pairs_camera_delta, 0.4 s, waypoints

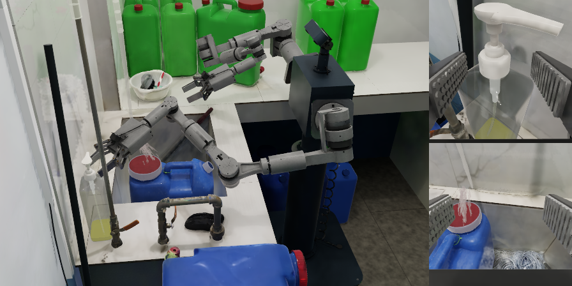R -111 -186 1786, -90 44 1, -26 -55 80, 78. L -360 74 1390, -67 63 -39, -71 -40 58, 58. Camera 1096, 0 -83 -56

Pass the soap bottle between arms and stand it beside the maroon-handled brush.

R: position x=-2 y=-1 z=+2 rotation rx=+0.1 ry=+0.2 rz=+0.1 grip=+2 | L: position x=-13 y=+25 z=-14 rotation rx=+0.4 ry=-0.2 rz=-0.8 grip=+1
